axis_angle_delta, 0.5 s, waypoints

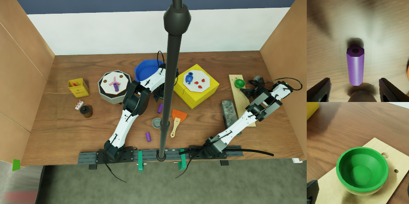R 404 -572 55, 69 58 -43, 64 -77 -1, 91. L 304 -21 60, -24 9 -97, -37 -93 0, 52. Camera -189 46 992, 47 -1 -88, -4 -100 0

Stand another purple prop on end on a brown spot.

right position: 0.0 0.0 0.0; rotation: -0.89 -0.45 0.12 0.1; gripper: 9.2
left position: -0.6 0.6 -3.5; rotation: 0.52 0.66 0.54 2.5; gripper: 5.3
